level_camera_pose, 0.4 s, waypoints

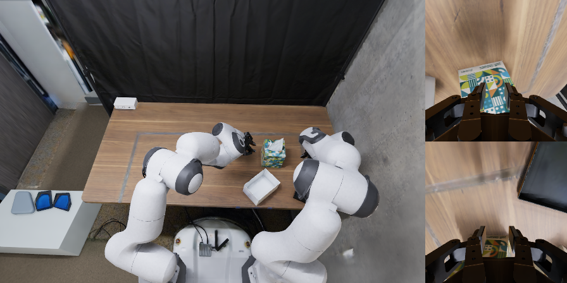R 488 1120 643, -22 95 23, -22 18 -96, 33. L 223 1120 724, 62 76 19, 9 -30 95, 28. Camera 1236, 0 83 56, 100 0 0
R622780411478595523478518404033 L556780431562576519509470595028

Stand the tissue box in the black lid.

R619779422467590527487524404028 L556780431562576518509470595028
